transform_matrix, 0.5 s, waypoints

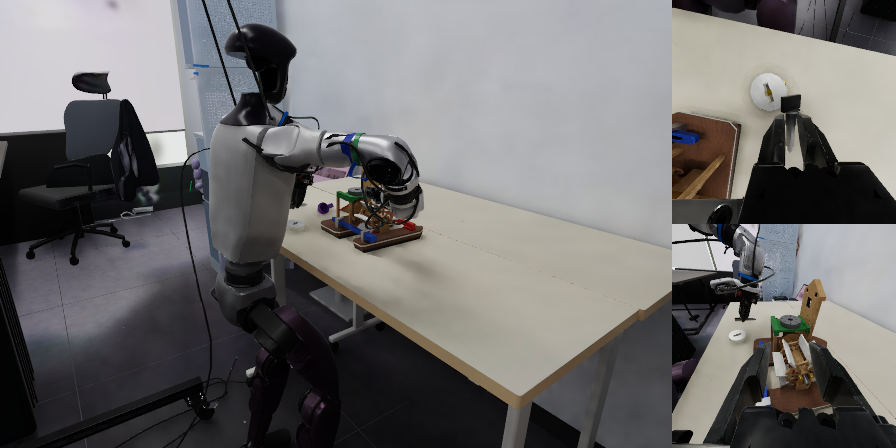R 274 -79 153, 28 95 -12, 96 -27 7, 39. L 200 186 65, -31 -4 -95, -16 99 2, 11. Camera -405 -848 424, 55 76 -33, 81 -59 0
right matrix: -0.030 0.960 0.278 0.274 0.136 -0.271 0.953 -0.079 0.990 0.067 -0.122 0.153; gripper: 0.039
left matrix: -0.935 -0.164 -0.315 0.200 -0.161 0.986 -0.037 0.186 0.316 0.016 -0.949 0.065; gripper: 0.011

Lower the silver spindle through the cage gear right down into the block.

right matrix: -0.529 0.848 -0.036 0.214 0.064 0.082 0.995 -0.003 0.846 0.524 -0.097 0.182; gripper: 0.038
left matrix: -0.793 -0.509 -0.334 0.187 -0.240 0.766 -0.596 0.136 0.560 -0.393 -0.730 0.142; gripper: 0.000
